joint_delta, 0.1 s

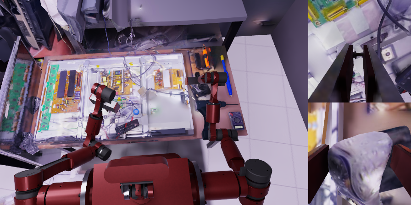R joints 139 -85 -88 -73 4 97 -4, 638 -344 76, 43 1 -90, 0 -100 -1, 61. L joints -115 -112 118 -99 8 131 -2, 471 215 95, 1 0 -100, -46 -89 -1, 9. Camera -4 -47 1244, 40 -1 -92, -7 -100 -1

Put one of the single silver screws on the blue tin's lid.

R486540523539529450467479 L490488556543458478573491
